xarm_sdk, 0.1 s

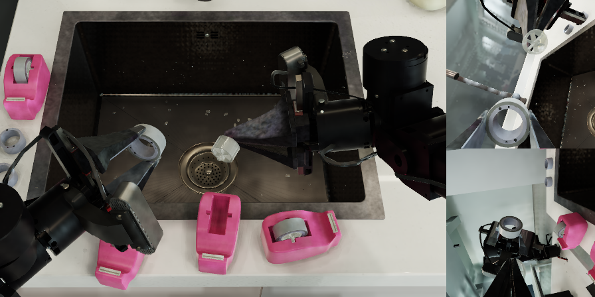R 300 -32 169, -2 99 -13, -10 -13 -99, 3. L 289 77 168, 72 -69 -6, -34 -28 -90, 42. Camera -22 -2 686, 51 -2 -86, -3 -100 1
right.set_servo_cartesian([300.0, -32.1, 168.9, -97.3, 5.8, 0.6])
right.set_gripper_position(32)
left.set_servo_cartesian([288.6, 77.3, 168.1, -93.8, -25.7, -132.2])
left.set_gripper_position(403)

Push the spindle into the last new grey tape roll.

right.set_servo_cartesian([300.0, -32.0, 168.8, -97.3, 5.8, 0.6])
right.set_gripper_position(0)
left.set_servo_cartesian([244.6, 37.6, 168.8, -87.4, -10.6, -145.9])
left.set_gripper_position(296)
